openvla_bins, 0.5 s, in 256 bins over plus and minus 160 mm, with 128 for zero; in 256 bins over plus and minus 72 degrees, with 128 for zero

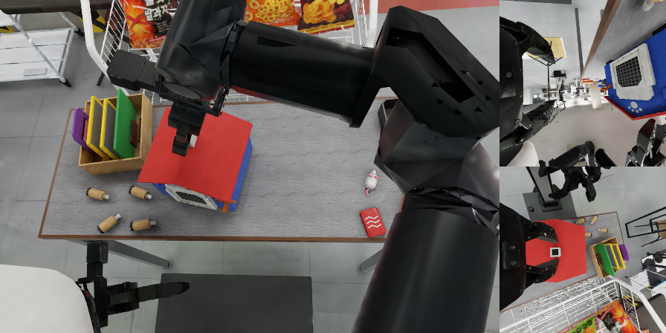R -129 -58 725, -22 28 93, 26 -91 34, 45. L -123 248 743, 98 -16 8, 3 -30 -95, 93. Camera 839, -12 -37 -92

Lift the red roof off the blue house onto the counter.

127 129 128 128 129 128 0 128 128 128 128 128 128 255
